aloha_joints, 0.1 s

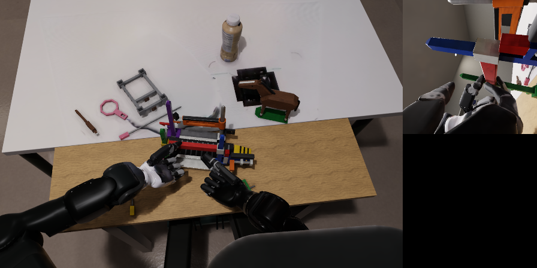R joints -21 -7 33 -27 109 -1 -72, 411 33 145, 73 61 31, 28 15 -95, 41, tips -1 86 173, -2 145 179, -14 100 120, -32 100 120, -50 102 118. L joints -52 48 -65 -19 -152 -9 54, 459 94 125, 72 -70 2, 0 -3 -100, 21, tips -1 102 163, -4 141 174, 7 102 116, 26 106 115, 44 111 111. Camera 117 64 872, 44 -3 -90, -8 -100 0
[-0.907, 0.842, -1.128, -0.339, -2.646, -0.154, 0.941, 0.22, -0.001, 0.102, 0.163, -0.004, 0.141, 0.174, 0.007, 0.102, 0.116, 0.026, 0.106, 0.115, 0.044, 0.111, 0.111, -0.370, -0.116, 0.569, -0.477, 1.898, -0.023, -1.251, 0.41, -0.001, 0.086, 0.173, -0.002, 0.145, 0.179, -0.014, 0.100, 0.120, -0.032, 0.100, 0.120, -0.050, 0.102, 0.118]

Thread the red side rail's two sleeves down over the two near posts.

[-0.907, 0.842, -1.128, -0.339, -2.646, -0.154, 0.941, 0.00, -0.001, 0.101, 0.163, -0.004, 0.141, 0.174, 0.007, 0.102, 0.116, 0.026, 0.106, 0.115, 0.044, 0.111, 0.111, -0.426, -0.148, 0.618, -0.436, 1.942, -0.101, -1.257, 0.39, -0.001, 0.087, 0.173, -0.002, 0.144, 0.179, -0.014, 0.100, 0.120, -0.032, 0.100, 0.119, -0.050, 0.102, 0.118]
